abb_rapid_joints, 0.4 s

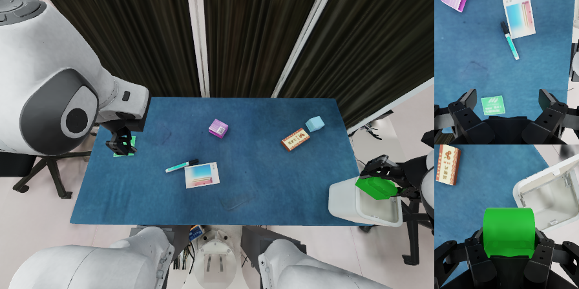R joints -7 -49 -23 -159 -19 111 -25, 257 -412 283, 0 0 -100, -58 -81 0, 60. L joints 0 -41 -1 -154 1 113 44, 329 255 304, 0 2 -100, -100 -2 0, 85. Camera 149 10 750, 36 3 -93, 9 -100 0
T_ROB_R: MoveAbsJ [-6.9,-49.4,-23.1,-158.9,-18.6,110.8,-24.7], vmax, fine, tool0;
T_ROB_R: g_MoveTo 59.6;
T_ROB_L: MoveAbsJ [0.5,-41.4,-0.5,-153.7,0.9,112.6,43.9], vmax, fine, tool0;
T_ROB_L: g_MoveTo 85.0;

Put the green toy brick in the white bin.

T_ROB_R: MoveAbsJ [-8.9,-52.3,-31.0,-157.7,-25.4,108.0,-41.3], vmax, fine, tool0;
T_ROB_R: g_MoveTo 19.5;
